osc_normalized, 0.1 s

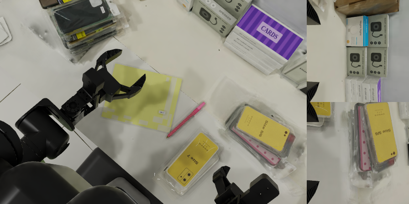R 286 -198 104, 51 -3 -86, -9 -100 -1, 94. L 364 240 99, 95 -11 -29, -11 -99 1, 94. Camera 194 35 1025, 12 10 -99, 64 -77 0

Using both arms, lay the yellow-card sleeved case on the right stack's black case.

[-0.014, 0.056, -0.026, -0.002, 0.079, -0.012, -1.00, 0.000, 0.000, 0.000, 0.000, 0.000, 0.000, -1.00]
